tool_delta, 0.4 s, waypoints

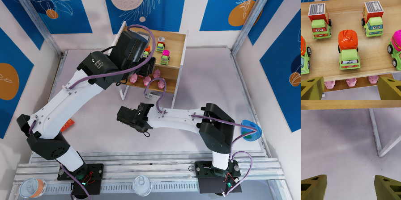R 4 719 374, 23 62 75, 96 -1 -29, 52. L -36 470 446, 27 58 77, 94 1 -34, 57. Camera 850, -1 87 50, 100 1 0

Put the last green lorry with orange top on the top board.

R500500500 L503497491501501499501
